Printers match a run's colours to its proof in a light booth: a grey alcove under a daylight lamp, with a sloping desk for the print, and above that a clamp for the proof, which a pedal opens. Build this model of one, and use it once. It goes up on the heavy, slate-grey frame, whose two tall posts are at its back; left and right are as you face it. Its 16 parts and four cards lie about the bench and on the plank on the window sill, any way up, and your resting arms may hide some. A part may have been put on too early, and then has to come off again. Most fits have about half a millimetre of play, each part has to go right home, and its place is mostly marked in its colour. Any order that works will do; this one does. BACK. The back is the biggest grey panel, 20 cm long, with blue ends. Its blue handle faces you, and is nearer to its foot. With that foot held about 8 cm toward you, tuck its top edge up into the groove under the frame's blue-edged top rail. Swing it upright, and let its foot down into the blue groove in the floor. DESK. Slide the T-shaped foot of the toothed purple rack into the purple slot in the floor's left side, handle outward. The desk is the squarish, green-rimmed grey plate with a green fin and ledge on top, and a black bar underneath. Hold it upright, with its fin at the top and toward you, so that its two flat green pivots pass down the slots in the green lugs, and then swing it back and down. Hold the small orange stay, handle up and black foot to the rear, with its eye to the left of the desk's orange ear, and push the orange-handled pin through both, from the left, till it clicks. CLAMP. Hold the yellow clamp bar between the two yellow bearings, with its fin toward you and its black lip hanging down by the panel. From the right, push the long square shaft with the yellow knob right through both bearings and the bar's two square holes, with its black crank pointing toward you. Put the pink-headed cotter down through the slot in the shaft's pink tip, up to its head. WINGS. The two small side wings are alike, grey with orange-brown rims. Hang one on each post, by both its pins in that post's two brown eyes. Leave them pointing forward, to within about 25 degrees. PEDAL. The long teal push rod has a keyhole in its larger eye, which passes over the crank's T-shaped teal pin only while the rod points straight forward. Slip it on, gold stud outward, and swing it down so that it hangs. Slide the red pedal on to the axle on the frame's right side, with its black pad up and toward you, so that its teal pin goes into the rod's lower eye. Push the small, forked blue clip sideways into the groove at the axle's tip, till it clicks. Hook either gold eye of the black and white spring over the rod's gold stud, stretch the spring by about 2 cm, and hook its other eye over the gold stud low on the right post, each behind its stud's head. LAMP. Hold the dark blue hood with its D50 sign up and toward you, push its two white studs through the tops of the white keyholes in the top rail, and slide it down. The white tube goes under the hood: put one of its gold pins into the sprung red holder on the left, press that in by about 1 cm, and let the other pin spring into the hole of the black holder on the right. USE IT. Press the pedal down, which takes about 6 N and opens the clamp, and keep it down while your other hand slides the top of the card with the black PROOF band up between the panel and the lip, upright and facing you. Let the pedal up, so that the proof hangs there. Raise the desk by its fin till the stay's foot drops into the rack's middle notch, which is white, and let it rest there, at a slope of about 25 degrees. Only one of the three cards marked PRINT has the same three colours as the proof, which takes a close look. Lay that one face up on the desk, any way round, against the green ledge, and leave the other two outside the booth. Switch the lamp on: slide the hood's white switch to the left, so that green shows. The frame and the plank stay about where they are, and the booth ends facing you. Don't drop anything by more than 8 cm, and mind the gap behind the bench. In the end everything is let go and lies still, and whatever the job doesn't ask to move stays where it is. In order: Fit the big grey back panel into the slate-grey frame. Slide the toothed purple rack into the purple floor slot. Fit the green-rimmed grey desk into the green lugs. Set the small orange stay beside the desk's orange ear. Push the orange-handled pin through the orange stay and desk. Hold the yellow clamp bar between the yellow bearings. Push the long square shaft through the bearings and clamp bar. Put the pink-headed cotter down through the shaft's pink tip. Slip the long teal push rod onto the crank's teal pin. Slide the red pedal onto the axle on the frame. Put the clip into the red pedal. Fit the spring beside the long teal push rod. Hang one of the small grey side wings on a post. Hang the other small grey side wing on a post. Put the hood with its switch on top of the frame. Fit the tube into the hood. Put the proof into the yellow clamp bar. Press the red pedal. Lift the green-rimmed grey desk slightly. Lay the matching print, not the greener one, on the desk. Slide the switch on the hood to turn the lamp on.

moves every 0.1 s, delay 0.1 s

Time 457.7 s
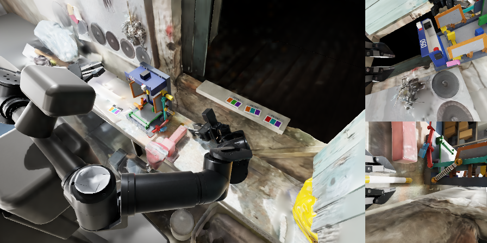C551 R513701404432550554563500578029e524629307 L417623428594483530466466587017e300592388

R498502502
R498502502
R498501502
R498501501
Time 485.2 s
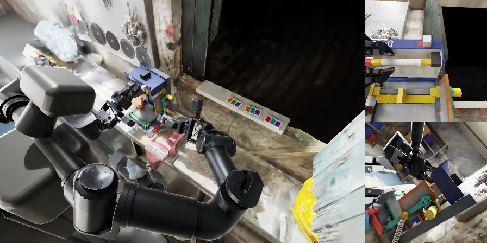C551 R477666392415512551547560565028e528628286 L447647428564454562530588536022e339662403

L485514485e488499492
L495504496
hold
hold
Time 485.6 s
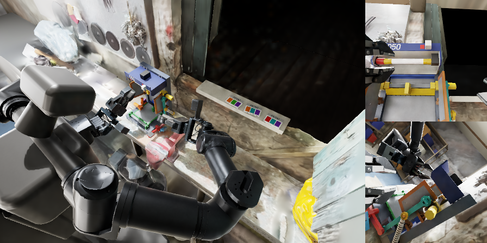C551 R477666392415512551547560565028e528628286 L443651423564455562529589535022e335662400

hold
L498498500e498499500
L494496501500500497500e495499497
L488493502501499494500e490499493
L481489503502499492500e485498489
L475487503502498490500e480496486
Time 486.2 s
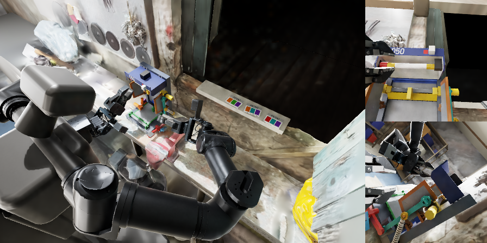C551 R477666392415512551547560565028e528628286 L439649423561450561534587536022e332662398

L469484504503497489500e478494484
L464481503503497487500e476492483
L459479502504497486500e474489483
L456478501505496485500e474486483
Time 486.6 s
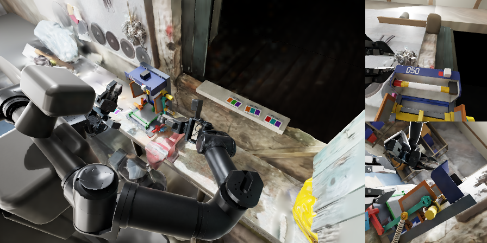C551 R477666392415512551547560565028e528628286 L426641424549437560549577542022e324659392

L454477499506496485500e475485485
L455477497506496486500e477483486
L458479496506496487500e479483488
L463481495506497488500e483484491
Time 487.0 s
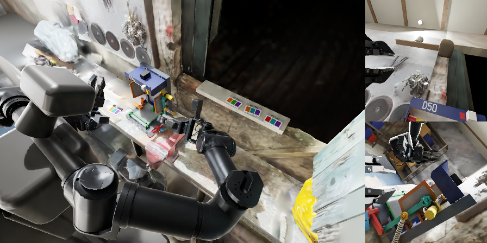C551 R477666392415512551547560565028e528628286 L408631423530422556561560551022e315653387

L469484495505498490500e486485493
L477488496504498493500e489488495
L486493497502499496500e493493497
L494497499e497496499
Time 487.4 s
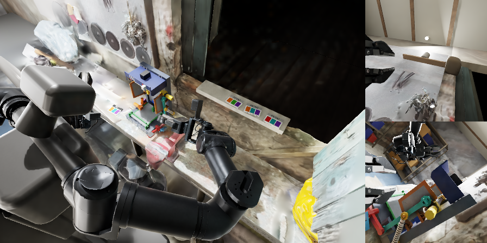C551 R477666392415512551547560565028e528628286 L397626421517416551567548557022e310649384

hold
hold
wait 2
L501501501e500500501
L502503505498500501500e500499502
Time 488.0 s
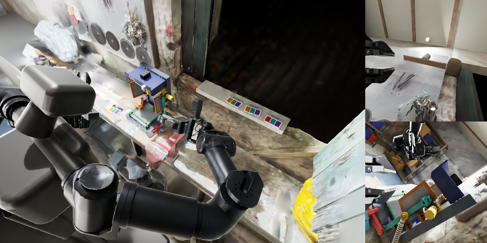C551 R477666392415512551547560565028e528628286 L396625421517416551567548557022e309648384

L505506510496501503500e500498504
L507509515494501504500e500496507
L508512519492502504500e501495509
L510514522490502505500e501494511
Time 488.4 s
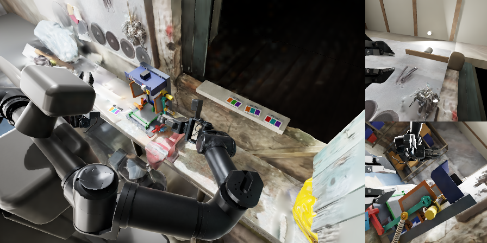C551 R477666392415512551547560565028e528628286 L398629426521421557566554551022e309647386

L512516525488503506500e501492513
L513519527487503507500e502491515
L514521528486503508500e502490516
L514524528485503508500e503489517
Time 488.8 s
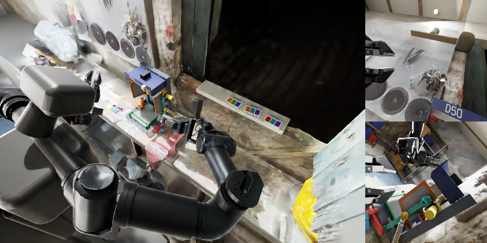C551 R477666392415512551547560565028e528628286 L403637436530436571562569536022e309643391

L514526528483503508500e503487517
L514528527482504509500e503486518
L513528525482504508500e503484518
L512530522481504508500e504484518
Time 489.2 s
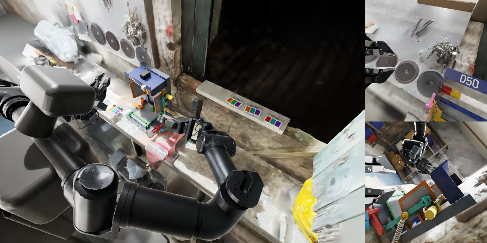C551 R477666392415512551547560565028e528628286 L409650447541462583554583512022e310638398

L512530520481504509500e505483518
L510529516481503509500e505482518
L508529512480503508500e506481517
L507527509480503508500e505480516
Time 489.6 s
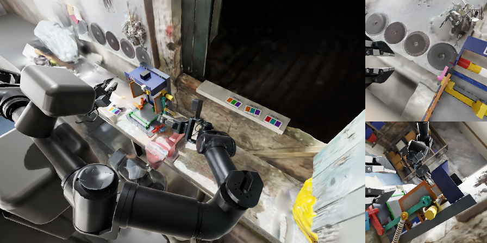C551 R477666392415512551547560565028e528628286 L413665453548495588543589481022e312631405

L506525505480503508500e506479515
L505523501480503507500e506479514
L504520497480502507500e506479513
L502518494481502506500e507479512
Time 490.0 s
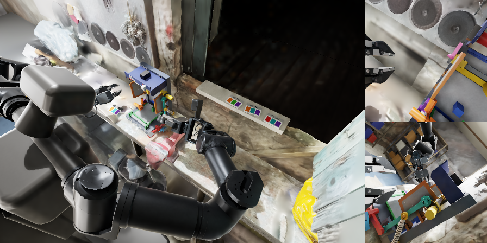C551 R477666392415512551547560565028e528628286 L415678453550529581531582451022e314622410

L503513491482502505500e506479511
L500514487481501506500e507479510
L501509487483501505500e507478509
L502504488485501503500e506479508
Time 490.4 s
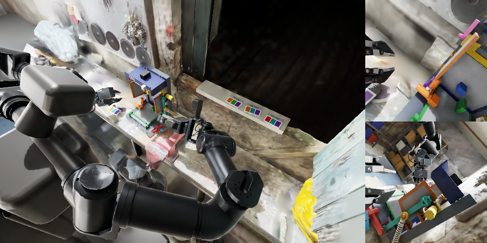C551 R477666392415512551547560565028e528628286 L415685446548556567523566428022e317615415

L502501487486501503500e506479507
L500501485486500503500e507477507
L499504483487500503500e506483506
L500501486489500502500e504487503
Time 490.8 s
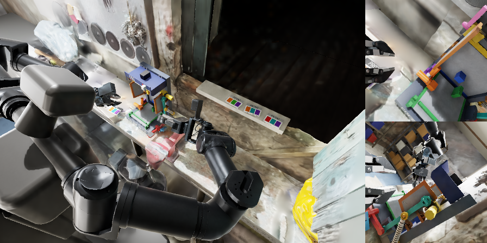C551 R477666392415512551547560565028e528628286 L415687439546572552520549415022e319607417

L501498490491500502500e504489502
L501497493494500501500e503491502
L500499494496500501500e502494501
L500499497e501496500
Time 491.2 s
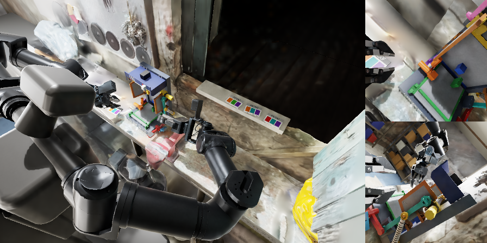C551 R477666392415512551547560565028e528628286 L416687434544579543519539410022e320603418

Le500498500
hold
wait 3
L499502500498500500500e499501499
L495505500496497502500e500498500
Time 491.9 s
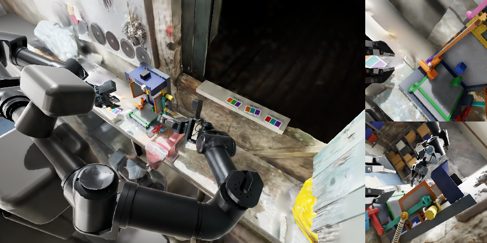C551 R477666392415512551547560565028e528628286 L416687433544580542519537409022e321602418

L489508503494493504500e503495502
L484513504491491505500e506491503
L481515505489488506500e508488504
L480515506488485507500e511486506
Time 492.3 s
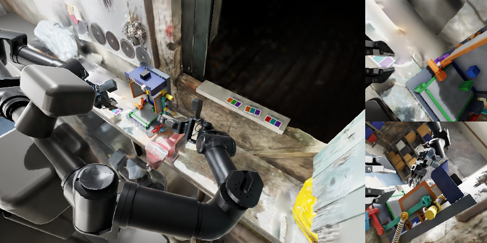C551 R477666392415512551547560565028e528628286 L411691433536586536527527408022e322600419

L480515506488484508500e514486508
L481514506487482508500e516486509
L484512506487480507500e518487509
L488510508489480507500e520488509
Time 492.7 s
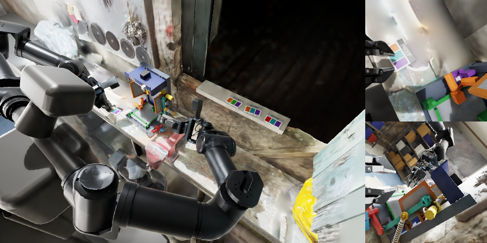C551 R477666392415512551547560565028e528628286 L403697434519595523547512413022e328595422

L492508508489480507500e521490510
L496507507490480506500e522491509
L499506508492481505500e521493509
L502505507492483504500e520495508
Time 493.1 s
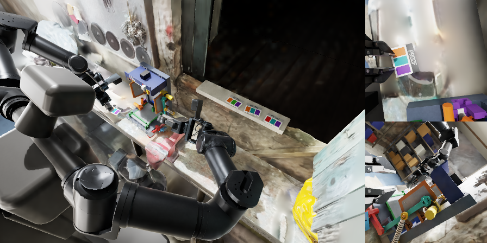C551 R477666392415512551547560565028e528628286 L401699435506599510570503429022e336590426

L504504507494485504500e518497507
L505503506495487503500e515498506
L504503504497491502500e511499504
L502502504499495501500e507499502
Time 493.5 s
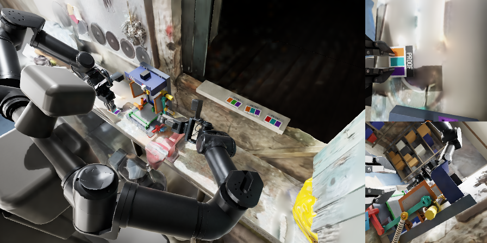C551 R477666392415512551547560565028e528628286 L403701437500600501583501445022e343589428

Le503500501
hold
hold
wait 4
L500500500500500500540
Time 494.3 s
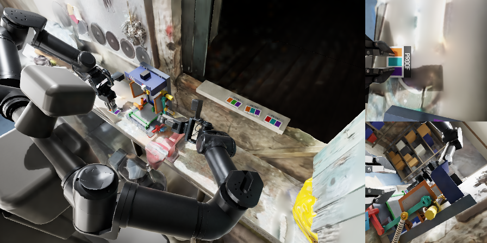C551 R477666392415512551547560565028e528628286 L403701438499600501585501447022e344589429

L500500500500500500540
L500500500500500500540
L500500500500500500532
L500500500500500500521
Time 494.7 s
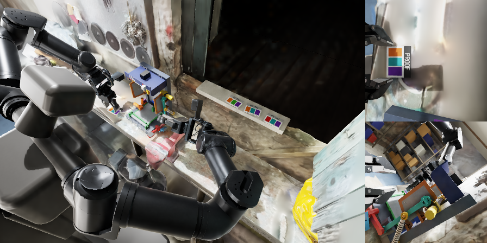C551 R477666392415512551547560565028e528628286 L403701438499600501585501447068e344589429

L500500500500500500510
hold
hold
hold
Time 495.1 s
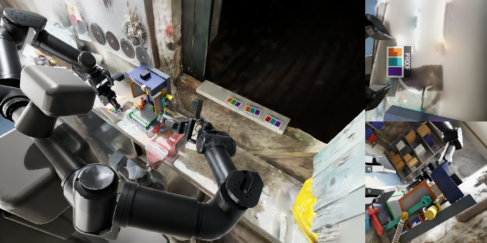C551 R477666392415512551547560565028e528628286 L403701438499600501585501447083e344589429

hold
L500503500
L500505500
L500506500
L501505501499500500500
L501505500
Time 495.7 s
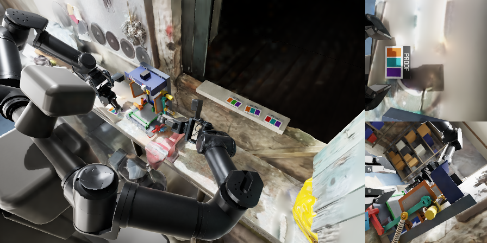C551 R477666392415512551547560565028e528628286 L403703438499600501585501447083e345590429

L501505500
L501504500
L501503501
L501503500
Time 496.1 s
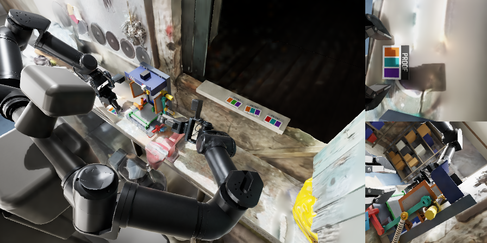C551 R477666392415512551547560565028e528628286 L403705438499600500585501448083e346590430

L501503500500499500500
L501503500
L501503500
L501504500
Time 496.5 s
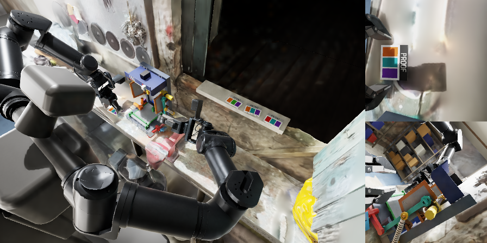C551 R477666392415512551547560565028e528628286 L403706438499600500586501449083e347591430

L501504500
L501503500
L501502500
L501502501
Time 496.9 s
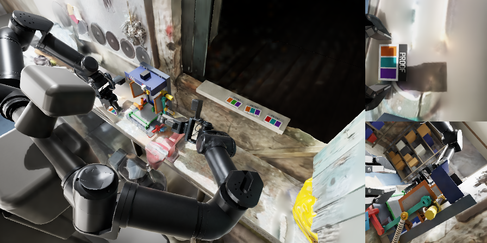C551 R477666392415512551547560565028e528628286 L403707438499600500586501449083e347591431

L501501500500500500470
L501501500500500500470
L501500500500501500478
L500500500500501500486
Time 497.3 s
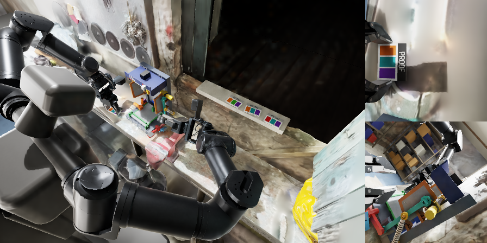C551 R477666392415512551547560565028e528628286 L403708438499600500586501449069e348592431

L501500500500500500486
L501500500500500500486
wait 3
R500500500500500500472 L500495500
R500500500500500500472 L500490500
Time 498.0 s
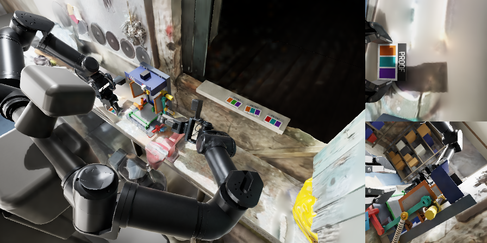C551 R477666392415512551547560565023e528628286 L403708438499600500586501448069e348591431

R500500500500500500481 L500487501
L500488500
L500489500
L500490499
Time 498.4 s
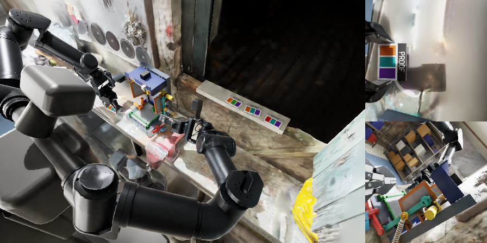C551 R477666392415512551547560565000e528628286 L404704438499600500586501448069e346590430

L500491499
L500491499
L500492499
L500493500
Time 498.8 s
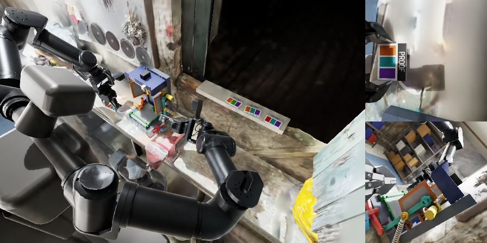C551 R477666392415512551547560565000e528628286 L404700438499600500586501448069e345588429

L499494499
L499494499
L499495499
L500495499
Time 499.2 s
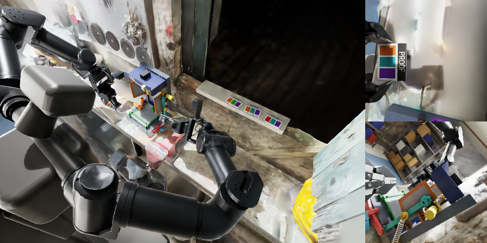C551 R477666392415512551547560565000e528628286 L404698438499600500586501448069e344588428

L500496499
L500496499
L499496499
L499496499
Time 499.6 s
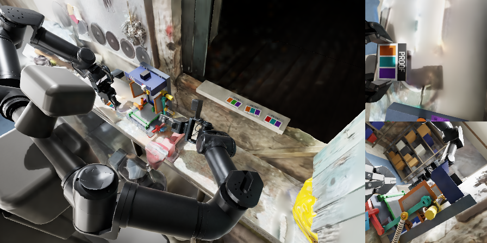C551 R477666392415512551547560565000e528628286 L404697439499600500586501448069e344587428

L499497499
L500497499
L500497499
L500497499
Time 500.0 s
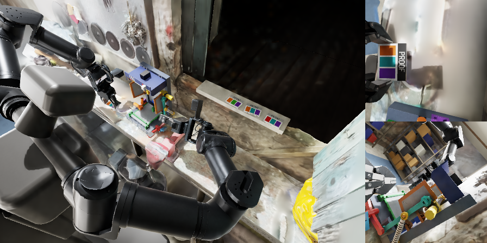C551 R477666392415512551547560565000e528628286 L404696439499600500586501448069e343587428

L499496499
L499496499
L500497499
L500497498
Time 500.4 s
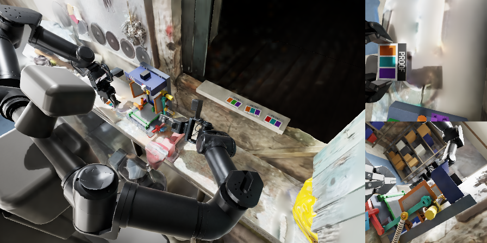C551 R477666392415512551547560565000e528628286 L404695439499600500586501448069e342586428

L499497498e495504499
L499498499e495504499
hold
hold
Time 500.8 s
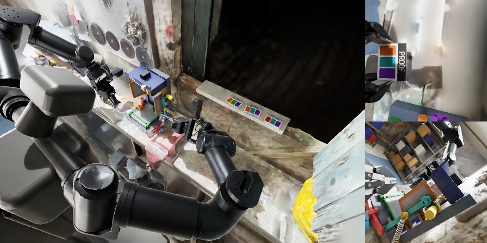C551 R477666392415512551547560565000e528628286 L404694438499600500586501448069e341587427

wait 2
R496502501501498497500e500499504
R487506502504493491500e501495513
R476510503507486483500e502488525
R470514503510479476500e502481535
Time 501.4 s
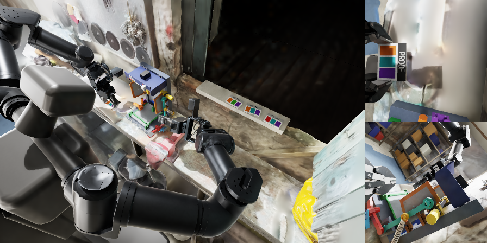C551 R474668392413518546548553570000e528626289 L403694438499600500586501448069e341587427

R471516501513474471500e501474541
R478520498513472468500e499468542
R489521496512472467500e496464539
R498519495510475470500e494465533
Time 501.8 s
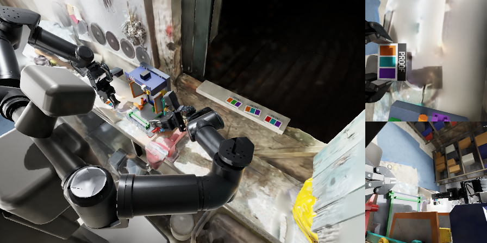C551 R465677392416550520534521592000e528617303 L403694438499600500586501448069e341587427

R504514495507480476500e494470525
R505508496504487485500e495480515
R503502499501494494500e498491507
hold
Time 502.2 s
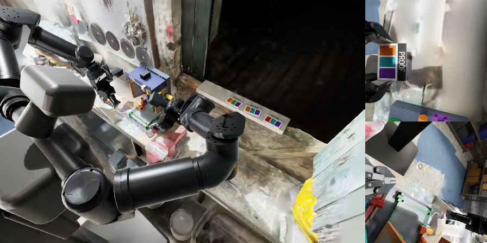C551 R466682390429571506515506599000e526607312 L403694438499600500586501448069e341587427

hold
hold
hold
R494505500502492493500e495493512
R486515498506474480500e483477536
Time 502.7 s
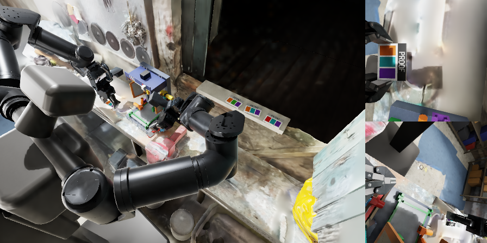C551 R466683390431572505512505599000e525606315 L403694438499600500586501448069e341587427

R483519497509460470500e470464554
R491515498507465473500e470467545
R498505499503484486500e484482521
R500501499500497496500
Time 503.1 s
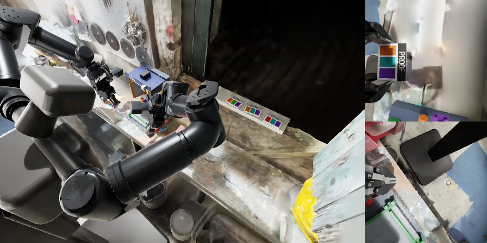C551 R462689390460591489470498595000e517597329 L403694438499600500586501448069e341587427

hold
hold
hold
L500501499e498501500
L501503495500501496490e491506498
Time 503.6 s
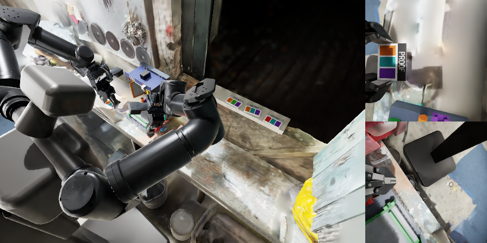C551 R462689390462592489469499595000e516595330 L403694438499600500586501448069e340588427

L502506490500503492490e480513495
L505508484500504488490e471521492
L512507478500505484490e466528488
L520504472500507480490e464534484
